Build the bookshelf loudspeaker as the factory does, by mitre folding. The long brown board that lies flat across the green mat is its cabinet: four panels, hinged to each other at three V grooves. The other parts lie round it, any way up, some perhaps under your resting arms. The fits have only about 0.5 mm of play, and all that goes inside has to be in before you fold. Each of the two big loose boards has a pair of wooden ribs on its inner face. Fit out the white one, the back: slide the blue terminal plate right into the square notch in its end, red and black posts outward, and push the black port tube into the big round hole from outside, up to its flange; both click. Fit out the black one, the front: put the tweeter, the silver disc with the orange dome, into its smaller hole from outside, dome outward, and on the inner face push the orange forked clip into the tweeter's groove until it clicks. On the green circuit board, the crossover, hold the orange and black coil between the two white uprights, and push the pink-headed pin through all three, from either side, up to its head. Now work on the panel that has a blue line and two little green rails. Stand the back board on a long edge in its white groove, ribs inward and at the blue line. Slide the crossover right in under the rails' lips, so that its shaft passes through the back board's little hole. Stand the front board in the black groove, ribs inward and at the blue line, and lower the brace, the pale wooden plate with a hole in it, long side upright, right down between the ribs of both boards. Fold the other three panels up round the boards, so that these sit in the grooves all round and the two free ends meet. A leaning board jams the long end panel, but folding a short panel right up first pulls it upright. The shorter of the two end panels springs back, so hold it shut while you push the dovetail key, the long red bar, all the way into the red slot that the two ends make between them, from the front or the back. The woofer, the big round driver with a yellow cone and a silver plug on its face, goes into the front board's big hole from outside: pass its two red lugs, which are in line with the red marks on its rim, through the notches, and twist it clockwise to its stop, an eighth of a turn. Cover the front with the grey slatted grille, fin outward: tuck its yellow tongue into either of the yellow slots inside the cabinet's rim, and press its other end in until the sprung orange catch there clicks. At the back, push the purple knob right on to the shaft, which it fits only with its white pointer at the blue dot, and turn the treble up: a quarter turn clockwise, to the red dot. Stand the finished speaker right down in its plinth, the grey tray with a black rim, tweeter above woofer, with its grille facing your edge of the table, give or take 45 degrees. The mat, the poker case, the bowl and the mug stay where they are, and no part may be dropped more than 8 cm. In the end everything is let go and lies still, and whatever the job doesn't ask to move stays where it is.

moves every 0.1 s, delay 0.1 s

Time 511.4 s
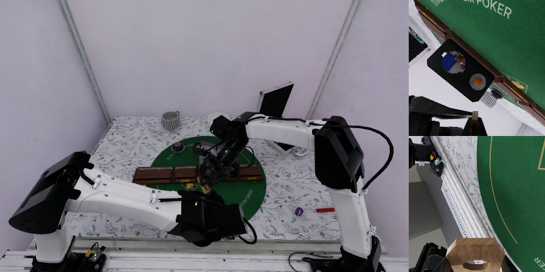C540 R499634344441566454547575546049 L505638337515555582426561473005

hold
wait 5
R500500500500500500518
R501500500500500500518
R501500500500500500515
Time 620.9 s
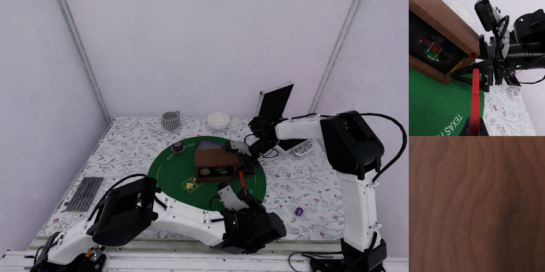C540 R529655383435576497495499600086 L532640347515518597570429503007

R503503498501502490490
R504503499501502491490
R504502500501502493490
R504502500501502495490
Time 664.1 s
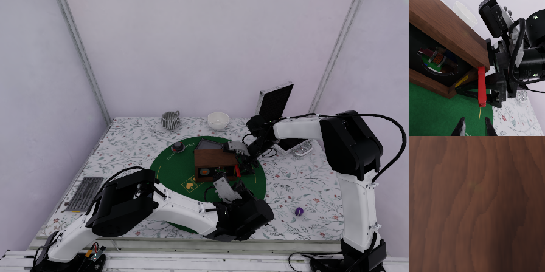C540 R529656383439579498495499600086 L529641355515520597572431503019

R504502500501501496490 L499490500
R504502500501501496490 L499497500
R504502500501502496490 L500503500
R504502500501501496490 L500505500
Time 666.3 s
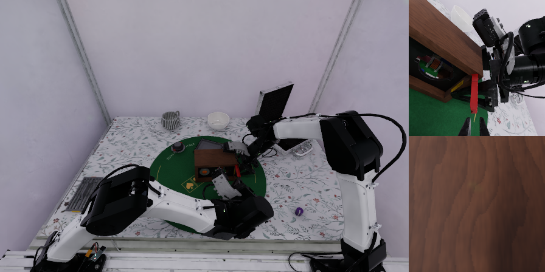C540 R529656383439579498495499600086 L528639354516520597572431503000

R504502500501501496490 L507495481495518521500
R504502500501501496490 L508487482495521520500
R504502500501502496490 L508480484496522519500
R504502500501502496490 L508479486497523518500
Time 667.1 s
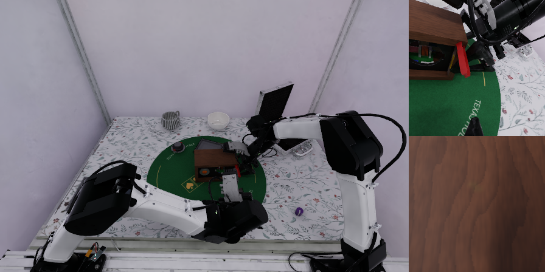C540 R529656383439579498495499600086 L531643345536538585591465477000

R504502500501502497490 L508483495502526514500
R504502500501501497490 L509480499503526512500
R504502500501501496490 L509478502504526510500
R504502500501501496490 L510476503505527508500
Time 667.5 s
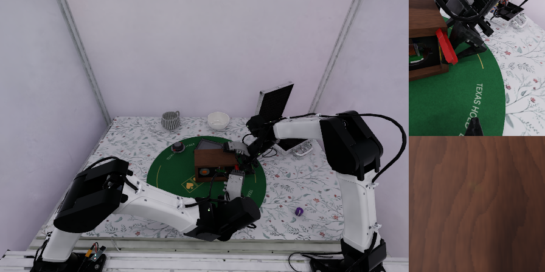C540 R529656383439579498495499600086 L531645343546547576589482457000

R504502500501502496490 L510476503505528506500
R504502500501502497490 L509475504506529505500
R504502500501501497490 L510474505507529504500
R504502500501501496490 L510473507509530503500
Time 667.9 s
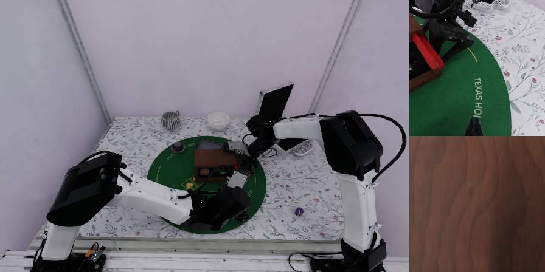C540 R529656383439579498495499600086 L531647345555553565578495438000

R504502500501501496490 L511473507510530502500
R504502500501501496490 L510472508511531500500
R504502500501501496490 L509471509512531499500
R504502500501501497490 L508470510513531498500
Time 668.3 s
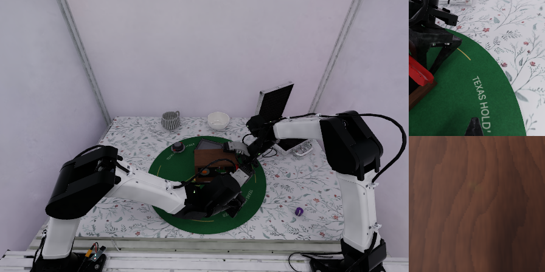C540 R529656383439579498495499600086 L530649348564556552560505421000

R504502500501501497490 L508468511513529496500
R504502500501501497490 L509467509512525494500
R504502500501502496490 L510466507510519492500
R504502500501502496490 L510465505508514491500
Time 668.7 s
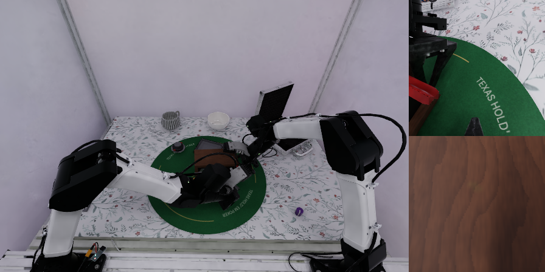C540 R529656383439579498495499600086 L530649352570557544545512412000

R504502500501501497490 L509466506506511491500
R504502500501501497490 L508468508505509491500
R504502500501501497490 L507468512505508491500
R504502500501501497490 L507468511505506490500
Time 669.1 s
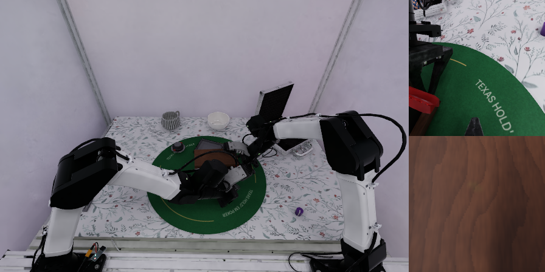C540 R529656383439579498495499600086 L530649353573556539537515408000

R504502500501501497490 L509468508505506490500
R504502500501501497490 L510468505505505490500
R504502500501501497490 L510468504504504490500
R504502500501501497490 L510468504504504490500
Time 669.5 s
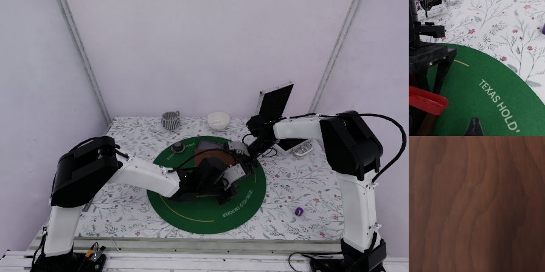C540 R529656383439579498495499600086 L530649354574556538536515408000

R504502500501501497490 L510468504504504490500
R504502500501501497490 L509469504504503491500
R504502500501501497490 L507472504504502492500
R504502500501501497490 L505476503503501494500
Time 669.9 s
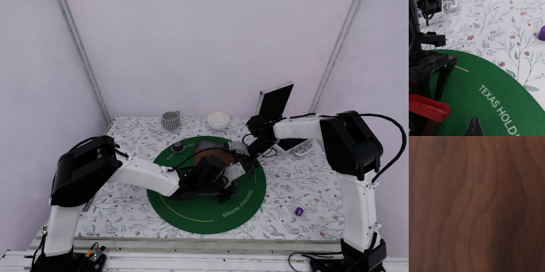C540 R529656383439579498495499600086 L531646355577552537534515407000

R504502500501501497490 L504483502502500495500
R504502500501501497490 L502493501
R504502500501501497490
R504502500501501497490 L499506500
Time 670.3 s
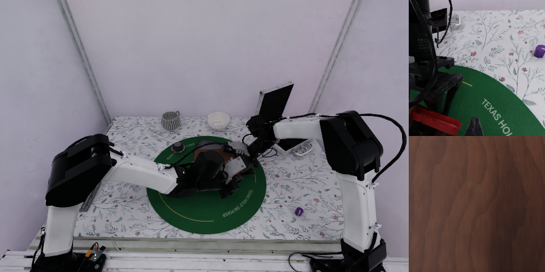C540 R529656383439579498495499600086 L533640355580546537534516407000

R504502500501501497490 L498507500
R504502500501501497490 L498506500
R504502500501501497490 L498506500
R504502500501501497490 L498506500
R504502500501501497490 L498506500
R504502500501501497490 L499506500
R504502500501501497490 L499506499
R504502500501501497490 L499506499
R504502500501501497490 L499506499
R504502500501501497490 L499506499
R504502500501501497490 L499506499
R504502500501501497490 L499506499
R504502500501501497490 L499505499
R504502500501501497490 L499505499
R504502500501501497490 L499505499
R504502500501501497490 L499504499
R504502500501501497490 L499504499
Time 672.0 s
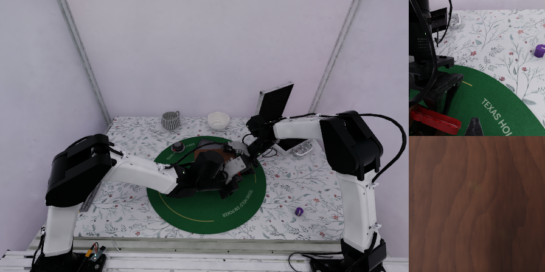C540 R529656383439579498495499600086 L532640355580547537534515407000

R504502500501501497490 L500504500
R504502500501501497490 L500503500
R504502500501501497490 L500503499
R504502500501501497490 L500503499
R504502500501501497490
R504502500501501497490
R504502500501501497490
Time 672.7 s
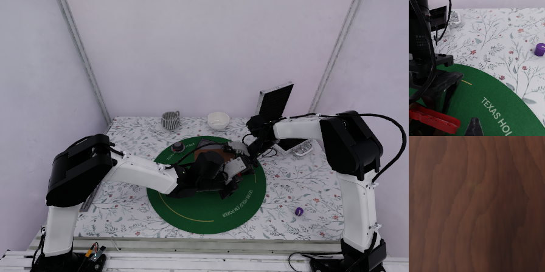C540 R529656383439579498495499600086 L532641355580548537534515407000

R504502500501501497490
R504502500501501497490
R504502500501501497490
R504502500501501497490 L499500503
R504502500501501497490 L499500506
R504502500501501497490 L499501506
R504502500501501497490 L498500509
R504502500501501497490 L498498512
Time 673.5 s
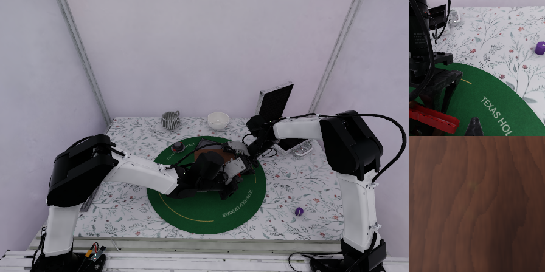C540 R529656383439579498495499600086 L532642355579548537534515407000

R504502500501501497490 L497496515501499500500
R504502500501501497490 L498494515
R504502500501501497490 L499493514502499499500
R504502500501501497490 L501492514
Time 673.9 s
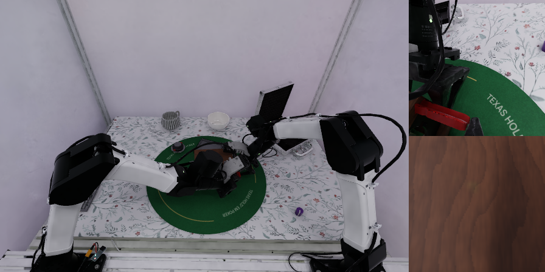C540 R529656383439579498495499600086 L531643357578549538535515408000

R504502500501501497490 L501491517
R504502500501501497490 L501491516
R504502500501501497490 L502489515
R504502500501501497490 L503489514
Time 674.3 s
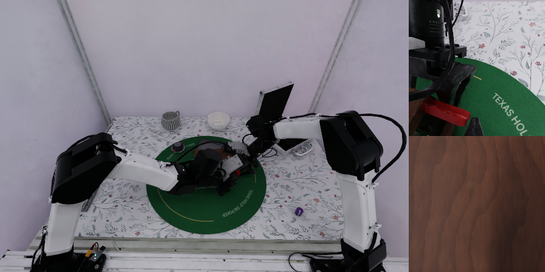C540 R529656383439579498495499600086 L530643361578549539537515408000

R504502500501501497490 L504489512502501499500
R504502500501501497490 L503489514
R504502500501501497490 L501489515503501499500
R504502500501501497490 L501490514503501499500
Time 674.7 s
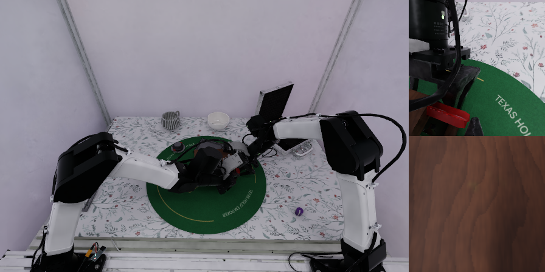C540 R529656383439579498495499600086 L530643362578549539537514408000

R504502500501501497490 L501490515503501499500
R504502500501501497490 L502490516503501499500
R504502500501501497490 L502489515503501499500
R504502500501501497490 L501489515503501499500
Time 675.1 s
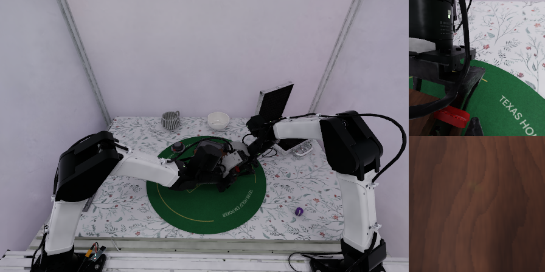C540 R529656383439579498495499600086 L530643364578550539537514408000

R504502500501501497490 L501489516503501499500
R504502500501501497490 L502489514504501498500
R504502500501501497490 L502489516504501498500
R504502500501501497490 L501489516504501499500
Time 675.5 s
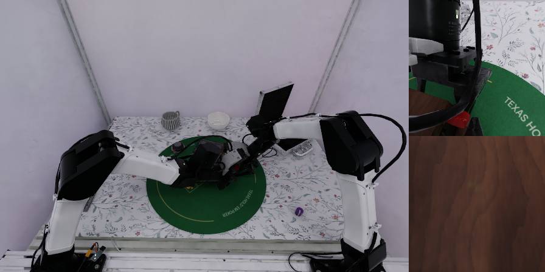C540 R529656383439579498495499600086 L530644366577550539537514408000

R504502500501501497490 L502488515504501498500
R504502500501501497490 L502487516504501498500
R504502500501501497490 L502488517503501498500
R504502500501501497490 L502488517504501498500
